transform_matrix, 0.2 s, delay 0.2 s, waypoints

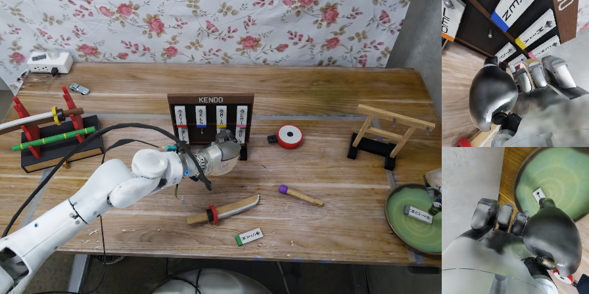R 403 -570 93, -3 -8 -100, -93 37 0, 39, tips 29 -135 247, 29 -183 246, 29 -143 144, 51 -138 138, 63 -148 117. L 580 -34 111, 93 -1 -37, -1 -100 0, 34, tips -45 147 230, -43 191 229, -14 157 133, 6 160 130, 24 168 117. Camera 32 -28 877, 57 0 -82, -1 -100 0
right matrix: -0.370 -0.929 -0.033 0.403 -0.925 0.371 -0.082 -0.570 0.088 0.000 -0.996 0.093; gripper: 0.039; thumb: 0.029 -0.135 0.247; index: 0.029 -0.183 0.246; middle: 0.029 -0.143 0.144; ring: 0.051 -0.138 0.138; little: 0.063 -0.148 0.117
left matrix: 0.374 -0.011 0.927 0.580 -0.001 -1.000 -0.011 -0.034 0.927 0.003 -0.374 0.111; gripper: 0.034; thumb: -0.045 0.147 0.230; index: -0.043 0.191 0.229; middle: -0.014 0.157 0.133; ring: 0.006 0.160 0.130; little: 0.024 0.168 0.117

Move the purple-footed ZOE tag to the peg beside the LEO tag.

right matrix: -0.356 -0.934 -0.029 0.403 -0.930 0.357 -0.085 -0.570 0.090 -0.003 -0.996 0.094; gripper: 0.041; thumb: 0.029 -0.136 0.247; index: 0.029 -0.182 0.246
left matrix: 0.355 -0.003 0.935 0.611 -0.006 -1.000 -0.001 -0.032 0.935 -0.006 -0.355 0.108; gripper: 0.037; thumb: -0.044 0.148 0.230
